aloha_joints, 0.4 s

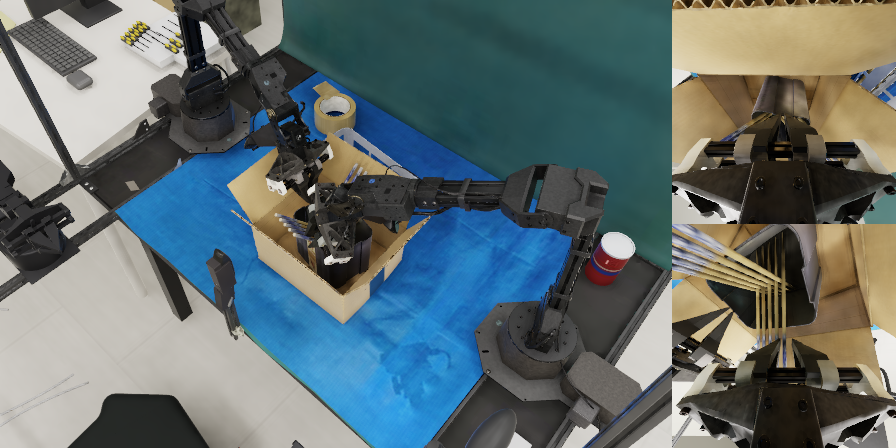R joints 19 5 18 0 39 139, -148 -39 160, -15 44 -88, -53 -79 -30, 15. L joints -9 4 20 1 47 169, -65 50 143, -4 -33 -94, 100 2 -5, 0. Camera -617 -523 1074, 46 41 -79, 67 -74 0
[-0.158, 0.078, 0.346, 0.011, 0.812, 2.951, 0.00, 0.331, 0.084, 0.317, 0.006, 0.688, 2.428, 0.26]

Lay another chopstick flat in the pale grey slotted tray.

[-0.154, 0.089, 0.344, 0.005, 0.826, 2.955, 0.00, 0.331, 0.081, 0.323, 0.011, 0.676, 2.424, 0.00]
